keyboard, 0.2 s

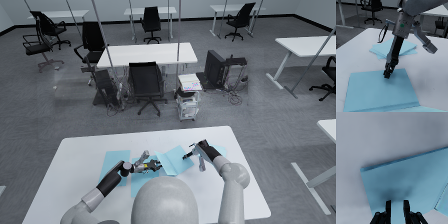R 120 1157 614, -48 87 11, -80 -37 -47, 20. L -79 1077 521, 84 43 34, 40 -6 -91, 25. Camera 1183, -1 71 70, 100 2 0

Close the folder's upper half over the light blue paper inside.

R> d1 r1 x1 L> d18 r13 w10 x1
